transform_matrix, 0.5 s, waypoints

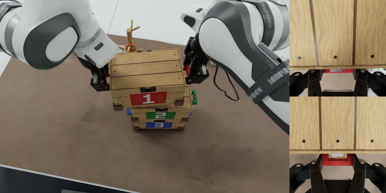R 515 -63 344, -10 20 -97, 97 25 -4, 57. L 449 184 339, 1 -10 -99, -97 -23 1, 58. Camera 147 0 880, 44 9 -89, 19 -98 -1
right matrix: -0.239 0.966 -0.096 0.515 0.946 0.254 0.203 -0.063 0.221 -0.042 -0.974 0.344; gripper: 0.057
left matrix: 0.226 -0.974 0.012 0.449 -0.969 -0.226 -0.102 0.184 0.102 0.011 -0.995 0.339; gripper: 0.058

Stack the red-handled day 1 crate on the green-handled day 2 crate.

right matrix: -0.180 0.983 -0.047 0.523 0.958 0.186 0.221 -0.116 0.225 -0.005 -0.974 0.313; gripper: 0.018
left matrix: 0.180 -0.984 0.014 0.476 -0.978 -0.181 -0.103 0.134 0.104 0.005 -0.995 0.313; gripper: 0.017
